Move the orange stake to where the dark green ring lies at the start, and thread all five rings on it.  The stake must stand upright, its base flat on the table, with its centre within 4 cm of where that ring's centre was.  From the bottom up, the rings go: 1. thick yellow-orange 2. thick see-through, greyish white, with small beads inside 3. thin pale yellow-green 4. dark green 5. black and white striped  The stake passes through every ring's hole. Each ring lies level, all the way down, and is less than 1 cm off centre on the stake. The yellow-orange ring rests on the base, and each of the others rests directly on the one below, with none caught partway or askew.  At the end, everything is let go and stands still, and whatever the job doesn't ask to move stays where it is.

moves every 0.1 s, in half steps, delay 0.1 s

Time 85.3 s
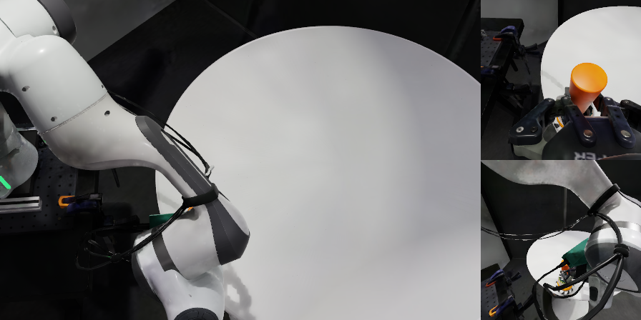C559 R478770376494564577600500507039e415657394

R502500501498500499540
R501500503500500500540
R499500502500500500540
R497500501500500500533
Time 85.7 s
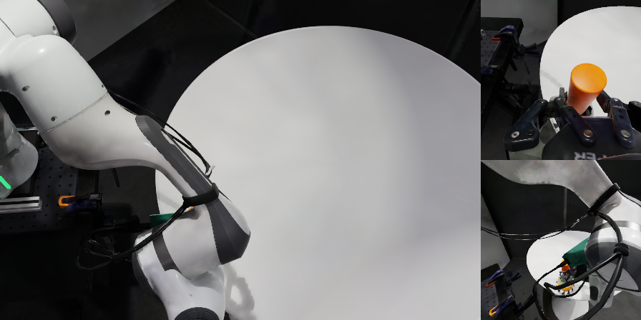C559 R479770376494564577600500507060e415657394

R496502502499500502524
R496502502499500502516
R496502502499500502507
R496502502
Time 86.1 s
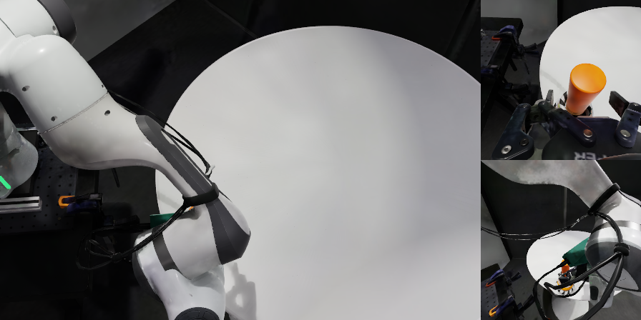C559 R479770376495564577600500507088e415657394

R496502502
R496502502
R496502502
R496502502
R496502502
R496502502
R497490489
R499480478
R499456453
R501434431
R499422418
R498420416
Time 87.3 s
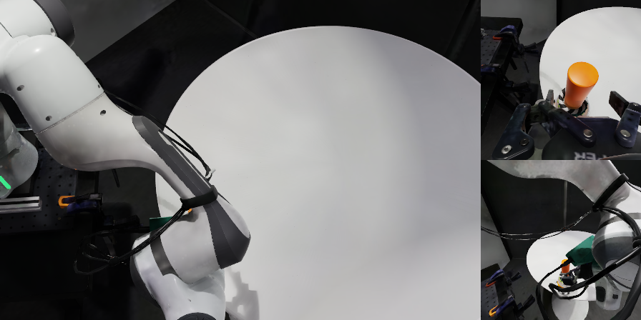C559 R480765371496565576600499507088e414657393

R498434427
R499448437
R499466453501496505500
R498480464501496505500
